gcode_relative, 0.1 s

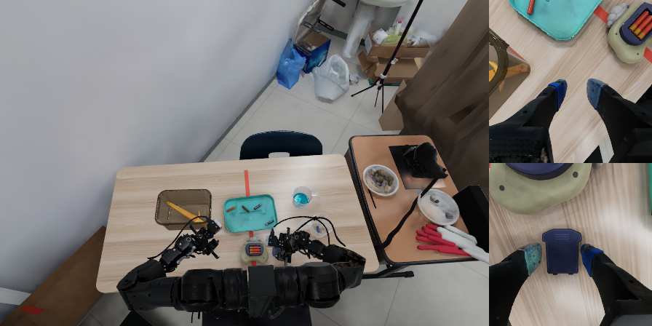R 202 -112 16, 6 36 -93, 98 -21 -1, 44. L 232 151 129, 34 -41 -85, -76 -65 0, 24. Camera -109 45 1244, 53 -2 -85, -4 -100 0

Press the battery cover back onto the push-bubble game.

T1 G91 G1 X0.0 Y0.0 Z0.0 A0.0 B0.0 C0.0 S30.3
T2 G91 G1 X0.0 Y0.0 Z0.0 A0.0 B0.0 C0.0 S24.2
